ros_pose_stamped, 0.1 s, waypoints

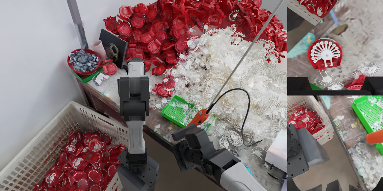R 108 42 557, 23 50 -83, 91 -41 0, 55. L 304 378 526, 13 1 -99, 67 73 10, 32. Camera -202 7 1302, 49 39 -78, 62 -78 0
right_pose: {position: {x: 0.1084, y: 0.0420, z: 0.5566}, orientation: {x: -0.803, y: -0.521, z: -0.243, w: 0.156}}
right_gripper: {position: 0.0549}
left_pose: {position: {x: 0.3044, y: 0.3776, z: 0.5259}, orientation: {x: 0.365, y: 0.928, z: 0.029, w: 0.061}}
left_gripper: {position: 0.0320}

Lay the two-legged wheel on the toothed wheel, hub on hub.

finished: true
